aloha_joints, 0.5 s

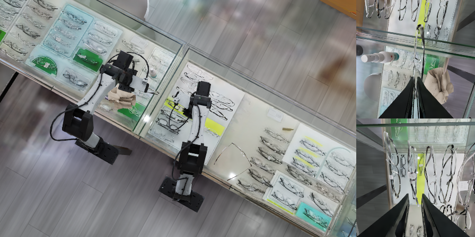R joints 17 119 90 -60 -15 -73, 366 -69 57, -6 25 -97, 100 2 -5, 26. L joints 3 98 72 -55 18 81, 346 197 108, 18 -30 -94, -97 -20 -12, 8. Camera 133 -139 1522, 11 6 -99, 48 -88 0
[0.056, 1.715, 1.264, -0.954, 0.311, 1.416, 0.08, 0.305, 2.083, 1.577, -1.043, -0.260, -1.273, 0.27]

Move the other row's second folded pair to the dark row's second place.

[0.056, 1.715, 1.264, -0.954, 0.311, 1.416, 0.04, 0.305, 2.099, 1.512, -0.961, -0.260, -1.272, 0.27]
